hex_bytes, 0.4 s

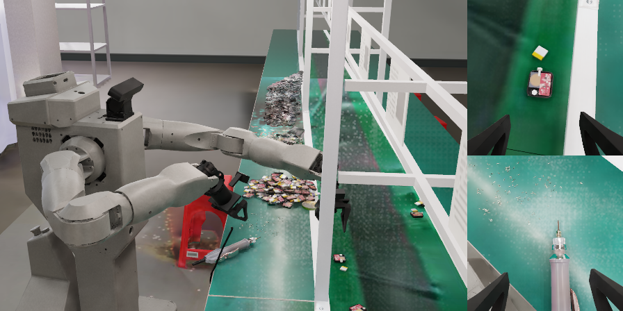R 12 784 1597, 47 80 36, 62 -1 -79, 70. L 325 828 1580, 3 72 -69, -100 -1 -5, 61. Base. Camera 906, 0 34 94, 100 0 0

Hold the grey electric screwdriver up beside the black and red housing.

80080080080080080037C8008008008008008005009047E87CA
